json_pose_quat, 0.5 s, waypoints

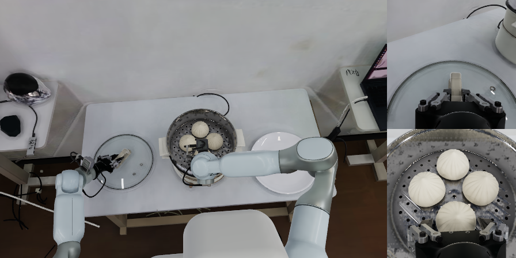R 520 -34 161, 50 -2 -87, -3 -100 0, 89. L 593 340 61, 58 -50 -64, -64 -77 2, 21. Camera 0 18 1390, 47 -2 -88, -8 -100 -2
{"right": {"position": [0.520, -0.034, 0.161], "rotation": [0.006, 0.966, -0.012, 0.259], "gripper": 0.089}, "left": {"position": [0.593, 0.340, 0.061], "rotation": [0.153, 0.851, -0.306, 0.398], "gripper": 0.021}}

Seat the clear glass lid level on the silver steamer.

{"right": {"rotation": [0.006, 0.966, -0.011, 0.259], "gripper": 0.090}, "left": {"position": [0.600, 0.341, 0.111], "rotation": [0.154, 0.843, -0.310, 0.410], "gripper": 0.000}}
